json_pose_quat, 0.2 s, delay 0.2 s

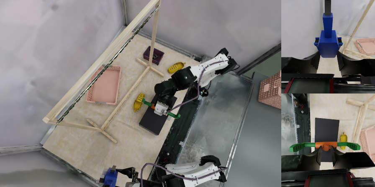R 180 6 213, -1 63 -77, 100 5 2, 34. L 220 410 305, 95 30 -3, 30 -95 0, 62. Camera 206 209 1007, 14 -27 -95, -89 -46 0
{"right": {"position": [0.180, 0.006, 0.213], "rotation": [0.236, -0.647, -0.684, -0.239], "gripper": 0.034}, "left": {"position": [0.220, 0.410, 0.305], "rotation": [0.106, -0.710, -0.108, -0.688], "gripper": 0.062}}

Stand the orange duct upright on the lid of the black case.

{"right": {"position": [0.178, -0.024, 0.215], "rotation": [0.267, -0.616, -0.702, -0.237], "gripper": 0.000}, "left": {"position": [0.220, 0.409, 0.305], "rotation": [0.106, -0.710, -0.107, -0.688], "gripper": 0.022}}
